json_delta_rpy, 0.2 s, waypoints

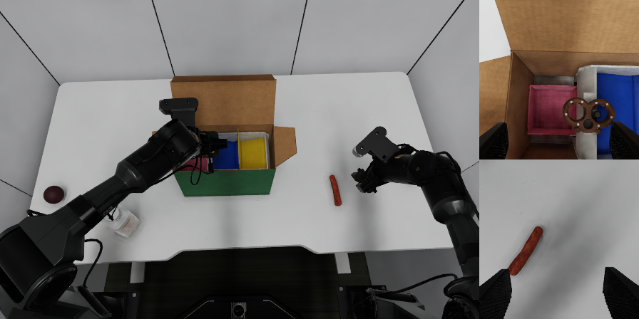R 305 -313 179, 42 10 -90, 59 -78 19, 68. L 346 101 220, 44 2 -90, 4 -100 0, 73. Camera 1 -1 880, 42 -1 -91, -1 -100 0

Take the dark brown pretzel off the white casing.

{"right": {"position": {"x": 8.8, "y": -26.5, "z": -8.4}, "rotation": {"roll": -1.4, "pitch": 2.4, "yaw": 3.9}, "grip": 0.69}, "left": {"position": {"x": 5.6, "y": -28.2, "z": -10.4}, "rotation": {"roll": 0.6, "pitch": 0.5, "yaw": -1.2}, "grip": 0.74}}
